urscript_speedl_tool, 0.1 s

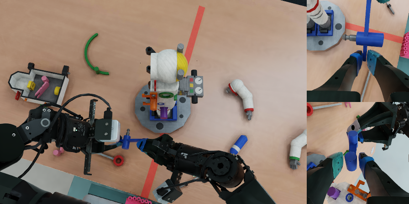R -18 736 138, -81 48 33, -46 -88 14, 20. L -84 774 158, 69 73 0, -3 2 -100, 5. Camera 912, 0 95 31, 100 0 0

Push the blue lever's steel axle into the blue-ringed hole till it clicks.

speedl(in_tool([-0.004, 0.000, 0.002, 0.00, 0.00, 0.00]), a=5) # right
rq_move(255) # right
speedl(in_tool([0.000, 0.000, 0.000, 0.00, 0.00, 0.00]), a=5) # left
rq_move(255) # left
